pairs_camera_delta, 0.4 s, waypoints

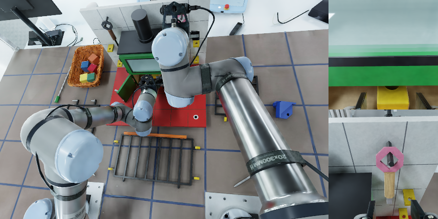R 62 -281 656, 17 -47 87, 98 1 -19, 46. L -46 -178 951, 14 -62 77, 99 1 -17, 63. Camera 895, -16 -38 -91

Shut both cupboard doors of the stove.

R: position x=+0 y=+0 z=+0 grip=+1 | L: position x=-9 y=+40 z=-51 rotation rx=+0.1 ry=+0.0 rz=-0.1 grip=-1
